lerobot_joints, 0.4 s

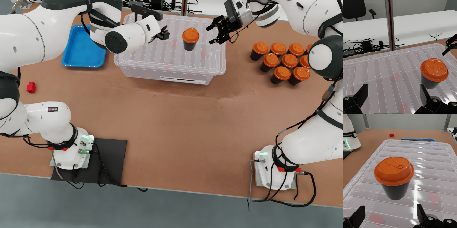R joints 12 25 8 -102 62 117 -118, 570 -131 249, -15 80 -58, 98 19 0, 89. L joints 14 -16 -52 -135 71 172 -91, 480 117 363, 78 -26 -57, -32 -95 0, 89. Camera -202 -2 1038, 37 2 -93, 9 -100 1
{"right_j1.pos": 11.8, "right_j2.pos": 24.8, "right_j3.pos": 7.9, "right_j4.pos": -102.4, "right_j5.pos": 61.6, "right_j6.pos": 117.4, "right_j7.pos": -117.6, "right_grip.pos": 99, "left_j1.pos": 13.8, "left_j2.pos": -15.9, "left_j3.pos": -52.0, "left_j4.pos": -135.5, "left_j5.pos": 71.3, "left_j6.pos": 172.3, "left_j7.pos": -90.9, "left_grip.pos": 99}

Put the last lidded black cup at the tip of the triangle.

{"right_j1.pos": 11.8, "right_j2.pos": 24.8, "right_j3.pos": 7.8, "right_j4.pos": -102.4, "right_j5.pos": 61.6, "right_j6.pos": 117.4, "right_j7.pos": -117.6, "right_grip.pos": 100, "left_j1.pos": 13.8, "left_j2.pos": -14.5, "left_j3.pos": -52.3, "left_j4.pos": -134.9, "left_j5.pos": 71.5, "left_j6.pos": 171.7, "left_j7.pos": -90.7, "left_grip.pos": 100}
